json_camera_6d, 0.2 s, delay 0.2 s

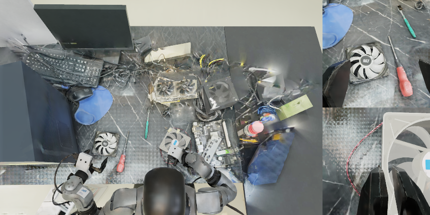R 53 228 1022, -55 0 84, 45 -84 30, 11. L -268 200 866, 29 -52 80, 93 33 -12, 80. Camera 1081, 1 -32 -95
{"right": {"position": [0.053, 0.228, 1.022], "rotation": [-0.706, -0.537, -0.461, 0.448, -0.844, 0.296], "gripper": 0.011}, "left": {"position": [-0.268, 0.200, 0.866], "rotation": [0.203, -0.786, -0.584, 0.934, 0.334, -0.125], "gripper": 0.080}}

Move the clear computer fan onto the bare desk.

{"right": {"position": [-0.028, 0.271, 1.001], "rotation": [-0.785, -0.209, -0.584, 0.016, -0.948, 0.317], "gripper": 0.000}, "left": {"position": [-0.268, 0.200, 0.866], "rotation": [0.203, -0.786, -0.584, 0.934, 0.334, -0.124], "gripper": 0.080}}
